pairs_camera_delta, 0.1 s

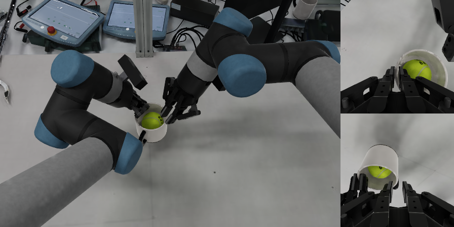R -4 4 731, -47 66 58, 52 74 -43, 19. L -80 -25 795, 41 22 88, 52 74 -43, 8. Camera 823, 3 -52 -86

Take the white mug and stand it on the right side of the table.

R: position x=-10 y=+12 z=+15 rotation rx=+0.0 ry=+0.0 rz=+0.0 grip=+1 | L: position x=+0 y=+0 z=+0 grip=-8
